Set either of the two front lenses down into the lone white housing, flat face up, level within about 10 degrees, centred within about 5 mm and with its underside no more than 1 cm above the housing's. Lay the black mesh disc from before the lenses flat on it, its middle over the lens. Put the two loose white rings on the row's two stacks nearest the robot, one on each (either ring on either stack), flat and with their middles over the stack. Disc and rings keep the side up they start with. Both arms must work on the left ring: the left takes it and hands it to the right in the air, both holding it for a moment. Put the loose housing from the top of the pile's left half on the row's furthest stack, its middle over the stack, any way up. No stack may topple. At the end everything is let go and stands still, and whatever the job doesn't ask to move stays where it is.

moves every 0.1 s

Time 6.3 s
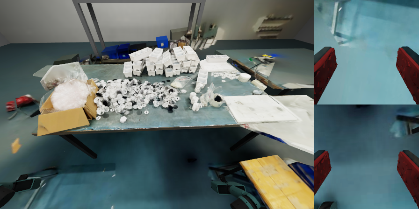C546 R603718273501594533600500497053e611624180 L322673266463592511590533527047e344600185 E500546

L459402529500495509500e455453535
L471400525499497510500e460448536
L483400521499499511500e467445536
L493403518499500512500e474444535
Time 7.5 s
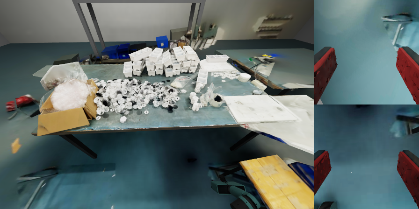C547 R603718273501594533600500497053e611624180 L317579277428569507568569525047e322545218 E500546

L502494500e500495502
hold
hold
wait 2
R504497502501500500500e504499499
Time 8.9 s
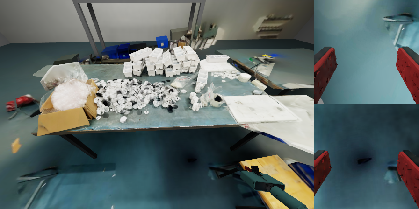C547 R629673288491568573598518495053e646601167 L317578277427568507567569525047e322544219 E500546

R480403511518487515500e553439493
R460403503514483518500e549435501
R442408491509479519500e543434509
R431414481504478521500e536437516
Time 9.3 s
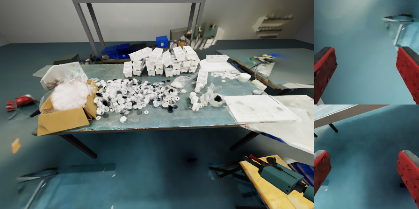C547 R609631288454545577586545525053e666574168 L317578277427568507567569525047e322544219 E500546

R427424470500477521500e529441522
R430432464497478520500e523446525
R439442461493480519500e517454526
R449452463494482515500e511465523
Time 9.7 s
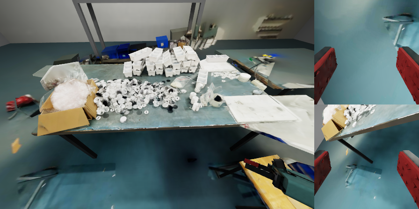C547 R580602272422530554557569545053e676553177 L317578277427568507567569525047e322544219 E500546

R463465470495487511500e507475518
R481481483496493506500e504486511
R493493494498497502500e501495504
hold
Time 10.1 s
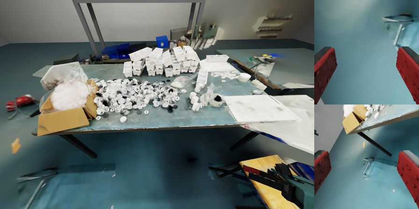C547 R572595266414525545547575547053e677547182 L317578277427568507567569525047e322544219 E500546

hold
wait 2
B505501503
B510502506
B514504509
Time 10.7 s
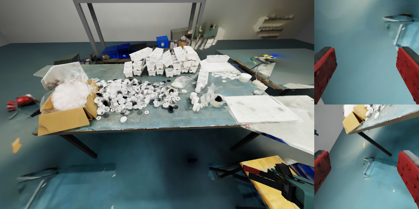C547 R572595267414525545547575547053e677547183 L317578277427568507567569525047e322544219 E500546

B517505511
B518506512
B518505513
B518505513
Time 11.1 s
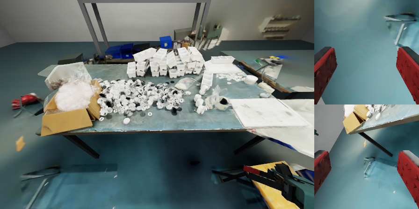C547 R570597269414525543546575548053e677548187 L315580276427568505567569527047e321546217 E500546

B518505513
B518505512
B518506512
B519506512
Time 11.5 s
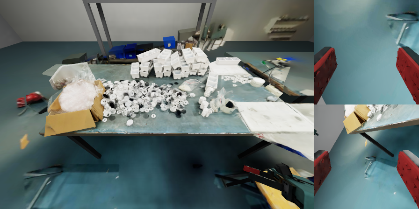C546 R573598269414525544546575547053e679549185 L318581279427568506567569526047e323547220 E500546

B519506512
B519505513
B518505513
B518505513
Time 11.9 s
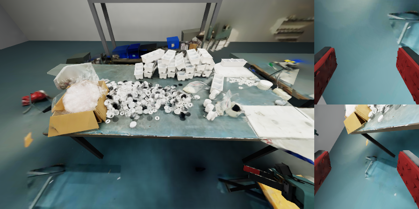C546 R572596270414525544546575547053e678548186 L317580279427568506567569526047e323545220 E500546

B518505512
B518505512
B518505513
B518505513
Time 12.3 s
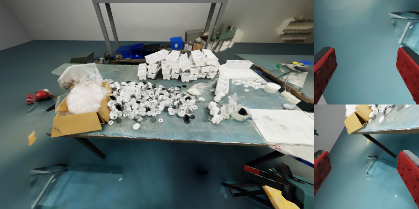C546 R572593270413525543546575548053e679544188 L317576277427568505567569527047e323542219 E500546

B518506513
B519506513
B519506512
B519505512
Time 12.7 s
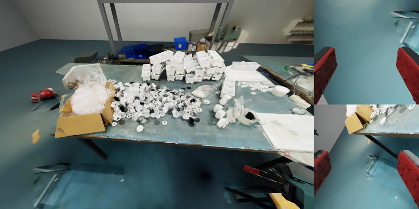C546 R567595273413525543546575548053e674547191 L312579279427568505567569527047e318545221 E500546

B518505512
B518505512
B518505513
B518505513
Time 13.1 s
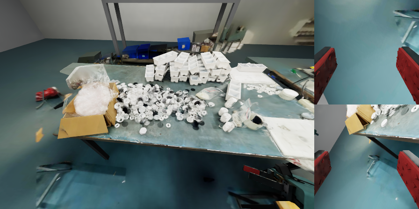C546 R571597268414525544546575548053e677548185 L316580276427568506567569526047e322546217 E500546

B518505513
B518505513
B518505513
B519505512
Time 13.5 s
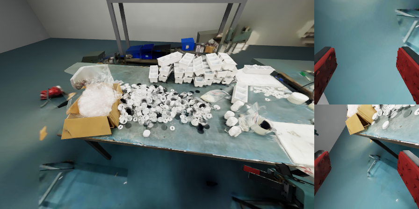C546 R571596270414525544546575548053e678547187 L316579277427568506567569526047e322545219 E500546

B519505512
B519505512
B518506512
B518506513
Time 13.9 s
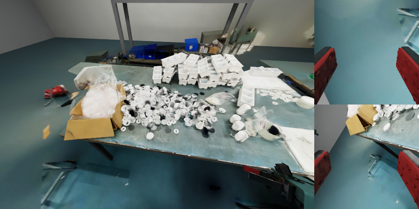C546 R571597269413525543546575548053e678549187 L316581276427568505567569527047e323546218 E500546

B518506513
B518505513
B519505513
B518505512
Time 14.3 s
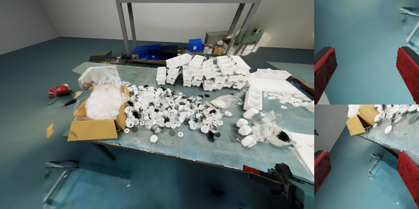C546 R567596270414525544546575547053e673548186 L312580279427568506567569526047e318546220 E500546

B519505512
B518505512
B518505513
B518505513
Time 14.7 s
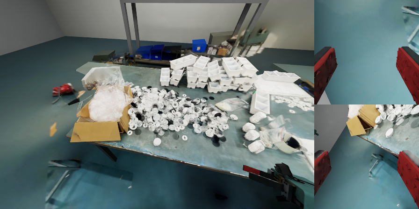C546 R567596267414525544546575548053e674548184 L312580275427568506567569526047e318546216 E500546

B518505513
B519505513
B519505512
B519505512
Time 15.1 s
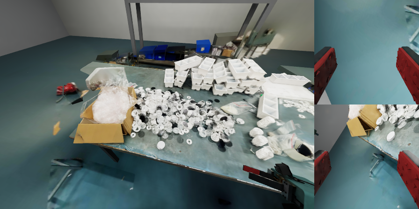C546 R568596267414525544546575547053e674547184 L313579276427568506567569526047e319545218 E500546

B518505512
B518505513
B518505513
B518505513
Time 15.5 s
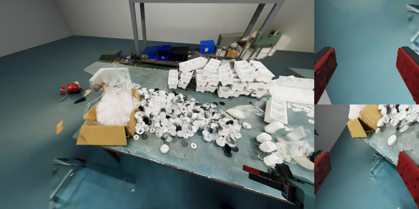C546 R571597268414525544546575547053e676549185 L316581278427568506567569526047e321547219 E500546

B519505513
B519505512
B519505512
B518505512
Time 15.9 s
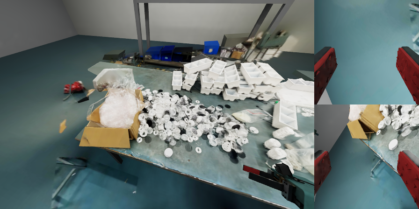C545 R572602270414525545547575547053e677553186 L317585282427568507567569525047e322551223 E500546

B518505513
B518505513
B518505513
B518505513
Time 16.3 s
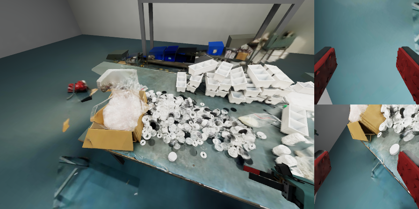C546 R574595269413525543546575548053e681547187 L319579276427568505567569527047e326545217 E500546

B518505512
B518505512
B519505512
B519505512
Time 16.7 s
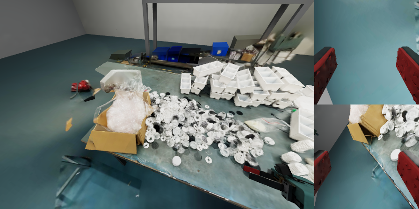C545 R571596270414525544546575547053e677548187 L316580279427568506567569526047e322546221 E500546

B519505513
B519505513
B518505513
B518505513
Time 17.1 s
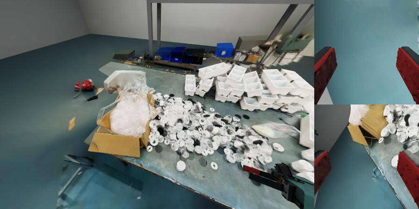C547 R571596270414525544546575547053e677548186 L316579279427568506567569526047e322545220 E500546

B513504509
B509502505
hold
hold
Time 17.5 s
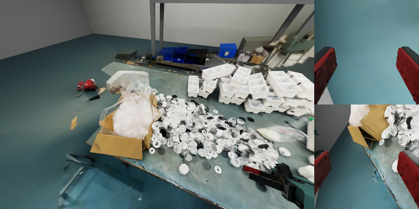C547 R573602264414525544546575547053e679553181 L318585273427568506567569526047e324551215 E500546

hold
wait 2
R501501500501499499500e500499501
R503503499501497497500e501493505
R505506498500495494500e503484512
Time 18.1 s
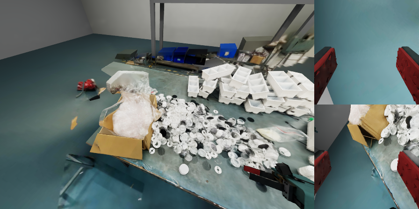C547 R574602264414528542547573549053e680551183 L318585273427568506567569526047e324551215 E500546

R507509497500491490500e504475520
R509512495501487487500e503469527
R510514494501484484500e502464534
R511517493499482482500e499462541
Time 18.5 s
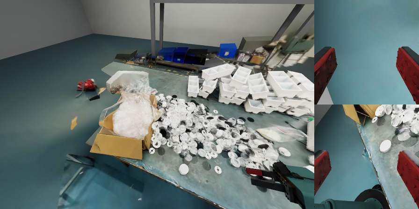C547 R578608262414546525551563559053e680538195 L318585273427568506567569526047e324551215 E500546

R513519492498479480500e495462548
R514521493497477479500e490464554
R516523497497476477500e484467560
R516523501497476476500e478471564
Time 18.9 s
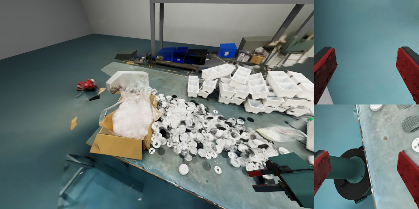C547 R584617259431572495547550573053e675523219 L318585273427568506567569526047e324551215 E500546

R515523507498476475500e472478566
R512521515500477475500e467485566
R507520523502478476500e463492565
R500517530504481478500e460500562
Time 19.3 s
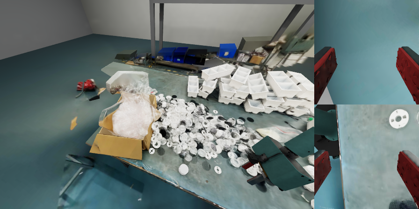C547 R589626267467592478536534587053e660517246 L318585273427568506567569526047e324551215 E500546

R491515536506483480500e458505557
R482513539508486483500e456510551
R474510539509489487500e457513544
R468507536510491490500e460515537
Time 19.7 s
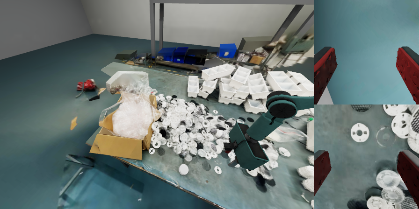C547 R580631283493599486525515596053e643521267 L318585273427568506567569526047e324551215 E500546

R464505532510493493500e463516531
R465504526508495495500e467516524
R470503521507497497500e474514518
R477501514505498499500e482509511
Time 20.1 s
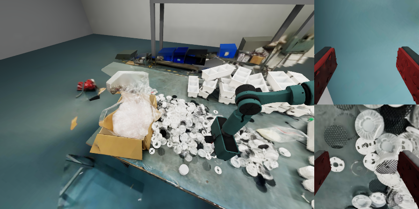C547 R566632294500600498519502598053e630527277 L318585273427568506567569526047e324551215 E500546

R486500508503499500500e489505506
R495500504e496502502
hold
hold
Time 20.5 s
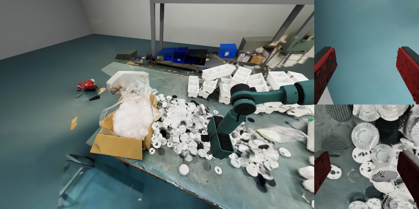C547 R564632295500600499519501598053e627529278 L318585273427568506567569526047e324551215 E500546

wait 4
R500510500e497505503
R499530499e492516507
R499533498e492518508
R500516498e496509504
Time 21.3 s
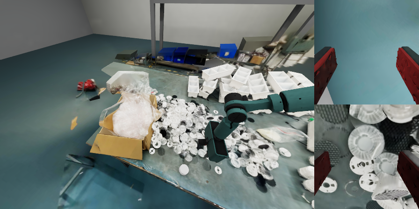C547 R563642294500600499519501598053e625533280 L318585273427568506567569526047e324551215 E500546

R500503499
hold
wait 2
R500508501e497505502
R499523502e493514505
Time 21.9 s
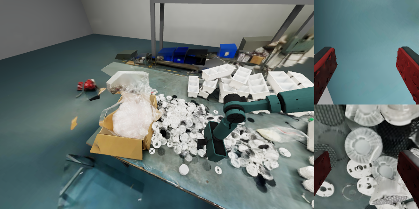C547 R563645295499600500519500598053e625534281 L318585273427568506567569526047e324551215 E500546

R499526501e492516506
R500513500e496509503
R500503500
hold
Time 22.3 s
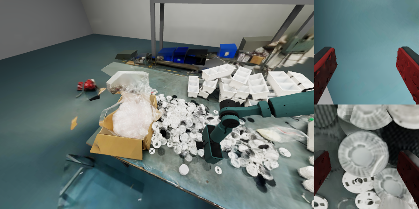C547 R563650295500600499519501598053e623538282 L318585273427568506567569526047e324551215 E500546

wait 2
R500501500
R500502499
R500503500
R500503500
R500502500
R500502500e496497501
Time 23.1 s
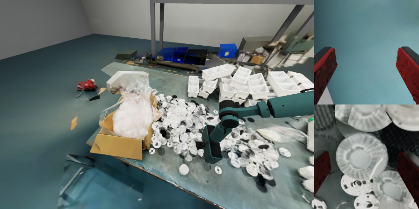C547 R563651295500600499519501598053e623539282 L318585273427568506567569526047e324551215 E500546

R500503500e495497501
R501503499
R500502500
R500502500
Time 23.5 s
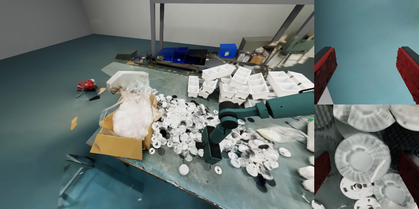C547 R563652295500600500519500598053e622538282 L318585273427568506567569526047e324551215 E500546

R500502499
R500502500
R500503500
hold
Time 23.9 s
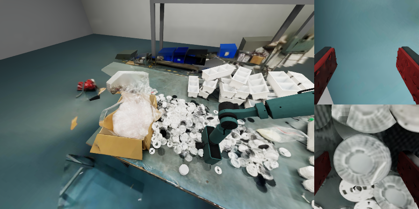C547 R563653295500600500519500598053e622539282 L318585273427568506567569526047e324551215 E500546

hold
hold
hold
R500500500500500499483
R500500500500500500483
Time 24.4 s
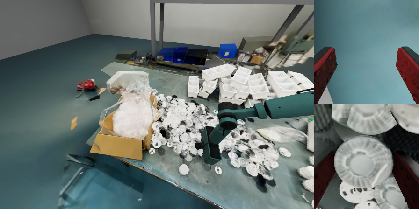C547 R563653295500600500519500598043e621539283 L318585273427568506567569526047e324551215 E500546

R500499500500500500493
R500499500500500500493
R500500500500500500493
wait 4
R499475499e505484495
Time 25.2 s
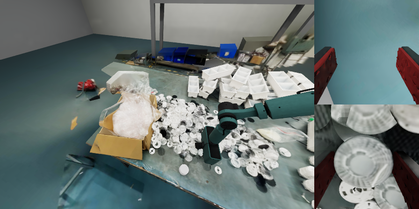C547 R563652295500600499519501598043e622537282 L318585273427568506567569526047e324551215 E500546

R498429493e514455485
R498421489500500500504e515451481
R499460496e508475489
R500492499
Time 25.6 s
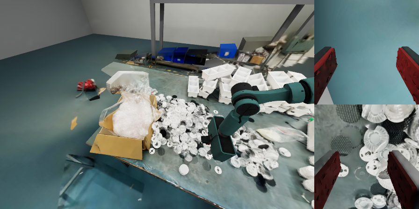C547 R562629292500600500519500598037e625524277 L318585273427568506567569526047e324551215 E500546

hold
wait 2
R503507498501494496500e493503503
R508522495502480487514e472510512
R511534495503465477500e447519519
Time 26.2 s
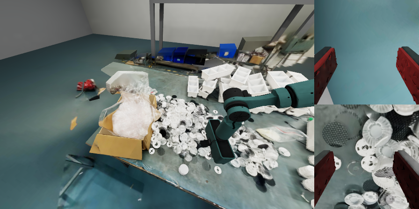C547 R565635291514599503498497600048e617527280 L318585273427568506567569526047e324551215 E500546

R507535499505455471490e431526519
R496527507507454472486e428527512
R486517511508461478494e438523505
R486507507505475487500e461514500
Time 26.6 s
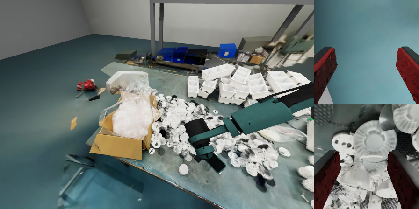C547 R563646293539587530440500580036e591537285 L318585273427568506567569526047e324551215 E500546

R493502503502490496500e486505499
hold
hold
hold
hold
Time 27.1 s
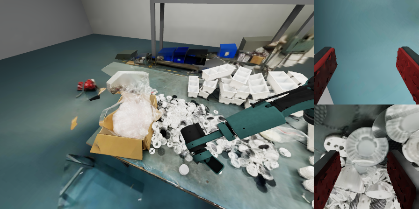C547 R562646294540586533436500577036e588538285 L318585273427568506567569526047e324551215 E500546

R500501501500500500515
R501502502499500501515
R501503502
R501503502499500501500
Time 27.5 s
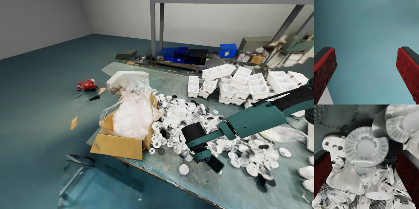C547 R563647294539586532436500576051e589538285 L318585273427568506567569526047e324551215 E500546

R501502502
R501502501499499501500
R501502501
R501501502
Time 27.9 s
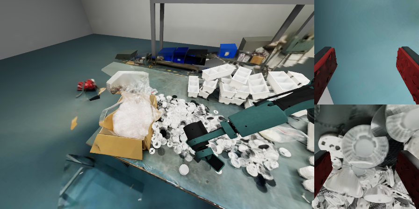C547 R563648295538587532435500576051e591538285 L318585273427568506567569526047e324551215 E500546

R501502501499500501500
R501502501
R501502502
R501502501500500501500
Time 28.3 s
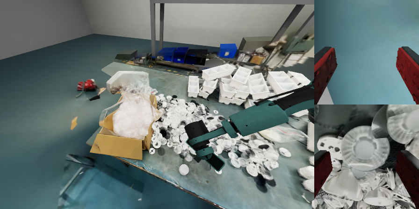C547 R564648296537588531435500576051e592539285 L318585273427568506567569526047e324551215 E500546

R501502501499500502500
R501502502
R501501502
R500501501
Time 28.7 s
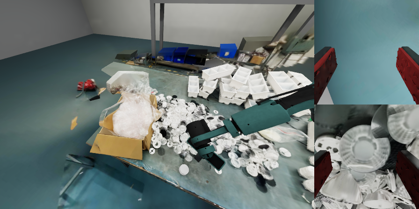C547 R564649296536588530435500576051e594539285 L318585273427568506567569526047e324551215 E500546

hold
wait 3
R501502500
R501503501
R501503501
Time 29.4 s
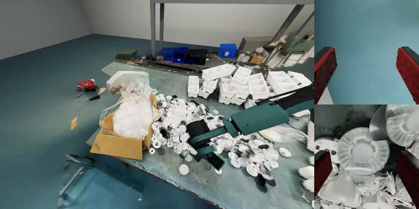C547 R564650296535589530435500576051e594540285 L318585273427568506567569526047e324551215 E500546

R501502500
R501502500
R501502501
R501502501
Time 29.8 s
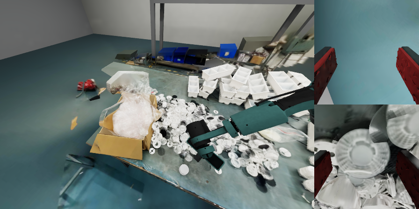C547 R564651297535589530435500576051e594540286 L318585273427568506567569526047e324551215 E500546

R501502501
R500502500
R500502500
R501502501
